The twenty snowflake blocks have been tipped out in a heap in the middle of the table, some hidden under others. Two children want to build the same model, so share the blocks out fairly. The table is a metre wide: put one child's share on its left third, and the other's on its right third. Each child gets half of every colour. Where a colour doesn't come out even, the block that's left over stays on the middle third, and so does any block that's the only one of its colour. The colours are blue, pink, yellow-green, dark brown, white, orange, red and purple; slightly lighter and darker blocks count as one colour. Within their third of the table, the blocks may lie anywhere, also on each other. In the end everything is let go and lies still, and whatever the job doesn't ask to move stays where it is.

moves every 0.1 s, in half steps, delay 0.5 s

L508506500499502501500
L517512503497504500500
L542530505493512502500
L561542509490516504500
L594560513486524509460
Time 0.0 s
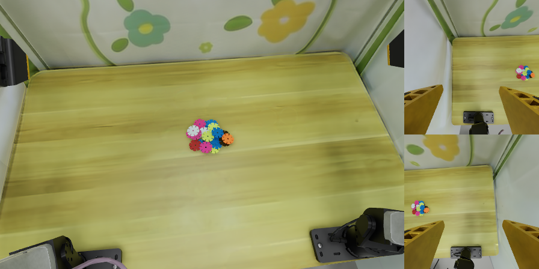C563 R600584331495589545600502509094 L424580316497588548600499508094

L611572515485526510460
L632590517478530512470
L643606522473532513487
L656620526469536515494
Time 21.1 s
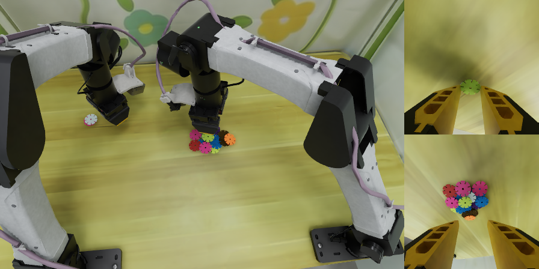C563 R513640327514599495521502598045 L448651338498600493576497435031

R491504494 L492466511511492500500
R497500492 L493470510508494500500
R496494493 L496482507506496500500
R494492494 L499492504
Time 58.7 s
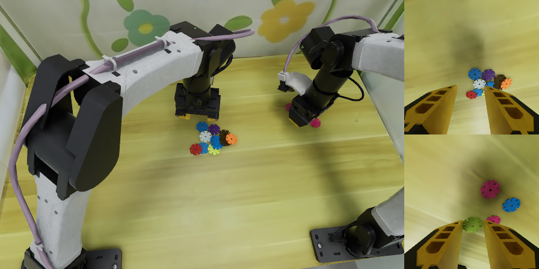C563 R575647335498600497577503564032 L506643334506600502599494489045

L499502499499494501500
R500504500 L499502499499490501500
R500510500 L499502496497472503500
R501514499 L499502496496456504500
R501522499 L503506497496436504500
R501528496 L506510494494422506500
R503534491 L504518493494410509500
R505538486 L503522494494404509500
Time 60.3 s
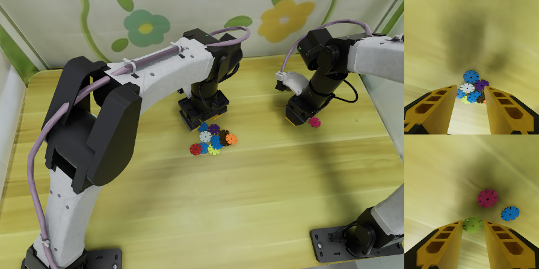C563 R574651338498600501577501563032 L509649333502600498579499561045

R504516484 L490526499502494507500
R501510490 L489524494499496507500
R500506494 L489520492499496507500
L487518490499496507500
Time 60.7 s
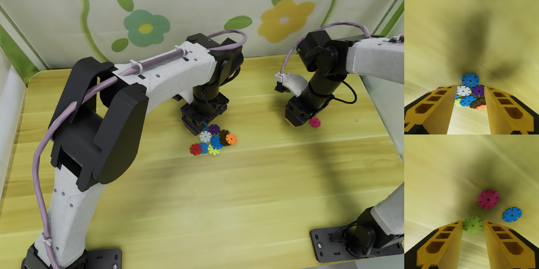C563 R574652337498600500577502563032 L509652334502600498569500572045

L487516490499496507500
L487516490499496507500
L487516490499496507500
L489514492499498507500
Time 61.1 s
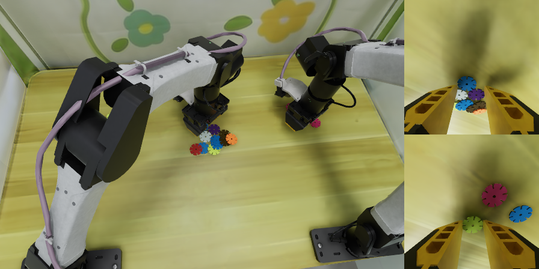C563 R575654335498600497577503563032 L510654334503600498568500573045

L490508496
L494506497
L494506497
L494506497
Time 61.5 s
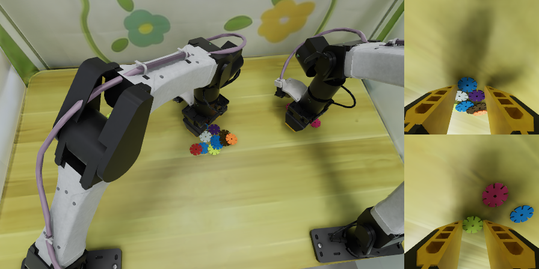C563 R575654335498600497577503563032 L509655334502600498568501574045

R500498500500500500515 L494504497500500503481
R500498500500500500515 L494504497500500503481
R500490500500500500509 L496490499501500501490
R500482500 L497474503503500500495
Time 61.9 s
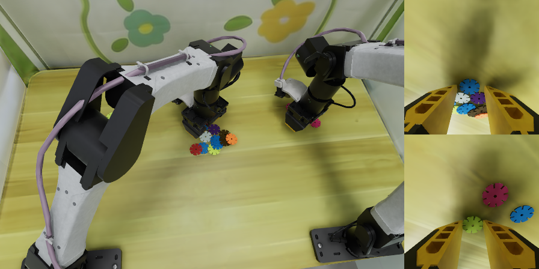C563 R575654335499600497577503563032 L509655334500600498568501574045

R500464503 L499458504503500500495
R500444506 L499440507504500499494
R495426517509500503500 L480432512506498497504
R489412528513498504500 L466426517508496494500
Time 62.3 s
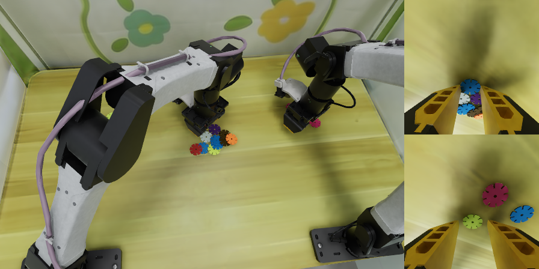C563 R575654335499600497577503563046 L509655334500600499567501574031

R464412523514490508500 L444428506510500493500
R435418518514482511500 L421434498511502491500
R388432503510466515500 L397450483511508491500
R347442491507454521500 L381466473508514491500
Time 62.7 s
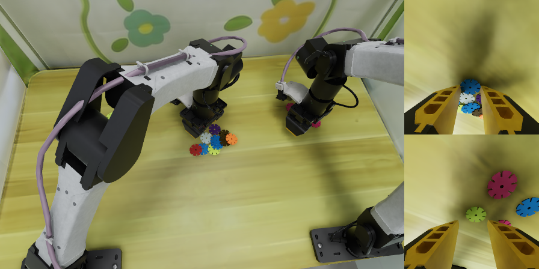C563 R576651331500600491577506563046 L507654332497600495567506574031

R319454483502446527500 L359472464506516494500
R310470474496442527500 L348474464507518493500
R327488471492446526500 L343472464508520494500
R348494472492452523500 L341472465510522493500
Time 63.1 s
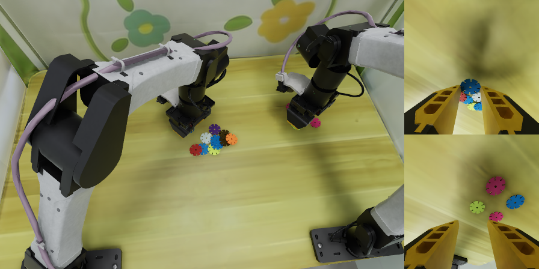C563 R570643332500600492573506569046 L495650329497600496566505575031

R394498480495468520500 L353474471511524494500
R428502488497478514500 L361478474511524494500
R458502495499488510500 L387480482510524496500
R466502503502492510500 L405480486511524497500
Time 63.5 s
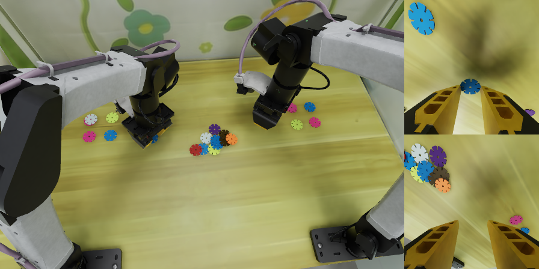C563 R542640329492599490547512587046 L469650320498600493567507574031

R472498503502496510500 L438480495511522497500
R476496502502496510500 L456480499510518498500
R480494497500496508500 L477480509510514498500
R483494495500496506500 L487480510511510500500
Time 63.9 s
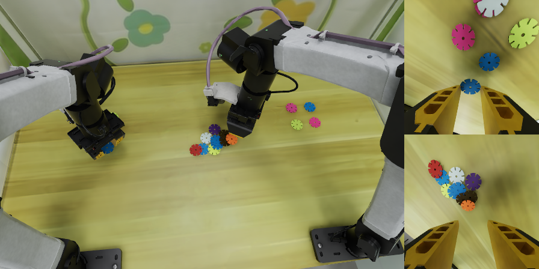C563 R532643326490598485535518592046 L445649313500600493569505572031

R484494493499496504500 L493480510511506500500
R486494492499496504500 L493480510511504500500
R484494493499496504500 L493478513511504500500
R487494493 L493478513511502500500
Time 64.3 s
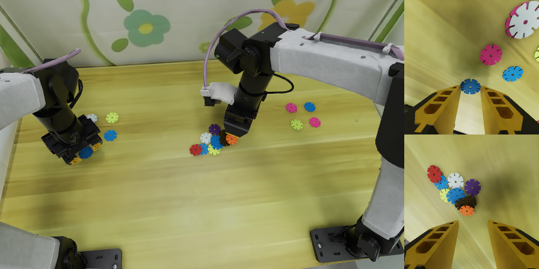C563 R530644327488598487534517593046 L437649311500600493574504567031

R489494497 L494482511510502498500
R493494502 L496488510507502498500
R496496501 L499494507
R496496504 L503496506
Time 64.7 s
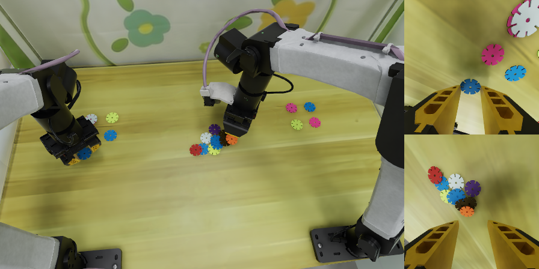C563 R530644327488598486533517593046 L436649310500600494575504566031

R497496503 L503498506
R497496503 L501498504
L501498504
L503496503
